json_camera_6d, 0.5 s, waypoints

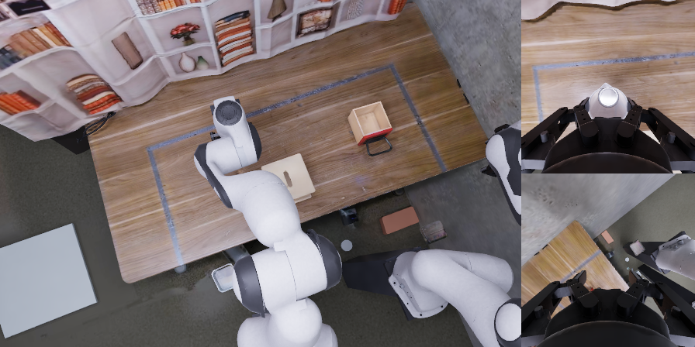R 679 -50 1135, 0 26 97, -31 92 -24, 85. L -95 -126 1284, -4 8 100, 97 -25 6, 68. Camera 1396, 0 -25 -97
{"right": {"position": [0.679, -0.050, 1.135], "rotation": [0.952, 0.298, -0.076, -0.307, 0.920, -0.244], "gripper": 0.085}, "left": {"position": [-0.095, -0.126, 1.284], "rotation": [-0.258, -0.964, 0.069, 0.965, -0.254, 0.063], "gripper": 0.068}}

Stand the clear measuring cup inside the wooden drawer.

{"right": {"position": [0.679, -0.050, 1.134], "rotation": [0.952, 0.297, -0.077, -0.307, 0.920, -0.244], "gripper": 0.085}, "left": {"position": [-0.095, -0.133, 1.269], "rotation": [-0.256, -0.964, 0.075, 0.966, -0.251, 0.063], "gripper": 0.028}}
